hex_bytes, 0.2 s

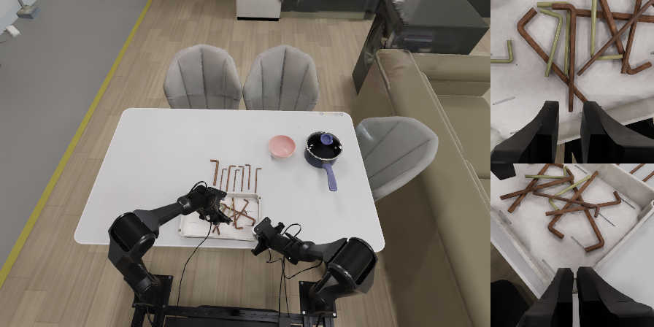R 51 992 341, -48 72 50, 72 0 70, 2. L -121 975 386, 5 100 3, 91 -4 -41, 19. Camera 1045, 0 83 56, 100 0 0

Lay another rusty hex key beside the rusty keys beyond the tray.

800800800800800800F7F8027FC8497FE7FF7F7C17
